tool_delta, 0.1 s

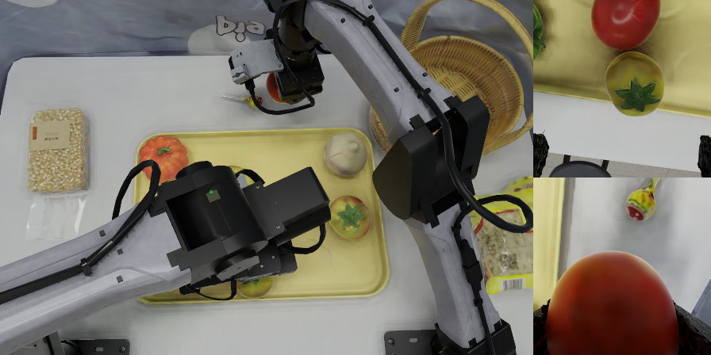R 45 623 381, -4 100 7, -26 -7 96, 64. L -32 569 74, 1 100 0, 98 -1 20, 93. Camera 721, 1 95 32, 100 -1 0

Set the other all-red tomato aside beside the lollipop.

R491503504501499500495 L499511525501501495501
